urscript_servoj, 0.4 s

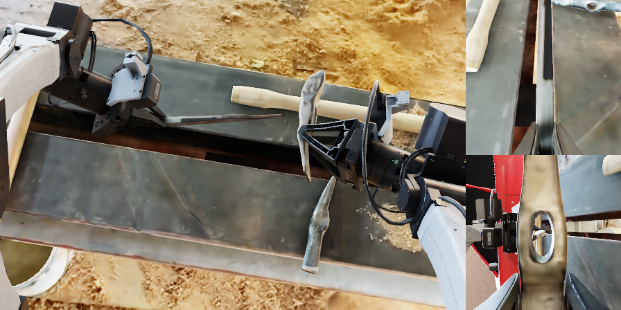R joints -4 82 47 -11 -61 39, 336 -124 184, 39 85 -35, 0 -38 -93, 32. L joints 0 114 76 -50 57 86, 364 109 100, 2 -83 -55, -100 -4 2, 12. Camera 0 2 862, 39 -2 -92, 14 -99 9
servoj([-0.0632, 1.4378, 0.8263, -0.1946, -1.0692, 0.6748]) # right
rq_move(171) # right
servoj([0.0003, 1.9832, 1.3317, -0.8782, 0.9892, 1.5031]) # left
rq_move(225) # left

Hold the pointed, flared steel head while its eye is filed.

servoj([-0.1193, 1.4324, 0.8795, -0.4694, -0.9912, 0.4032]) # right
rq_move(255) # right
servoj([0.1134, 1.9631, 1.3392, -0.9906, 0.9709, 1.5883]) # left
rq_move(255) # left
